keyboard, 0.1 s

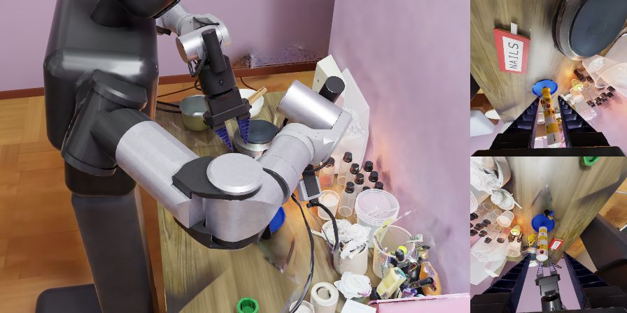R 86 859 884, -15 93 34, -91 1 -42, 68. L 7 962 1108, 27 94 -22, 91 -17 38, 38. Camera 1110, 0 67 74, 100 0 0

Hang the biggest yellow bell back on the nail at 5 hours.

R> d1 r1 s2 L> a1 r1 w1
